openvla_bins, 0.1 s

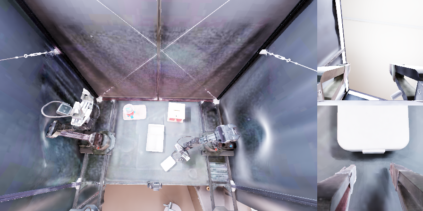R 142 438 1162, -49 68 55, -62 -71 32, 35. L -317 -33 566, 24 -61 -75, -7 76 -65, 64. Camera 1256, 1 -42 -91

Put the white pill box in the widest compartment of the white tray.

126 129 127 128 128 128 146 128 128 128 128 128 128 255
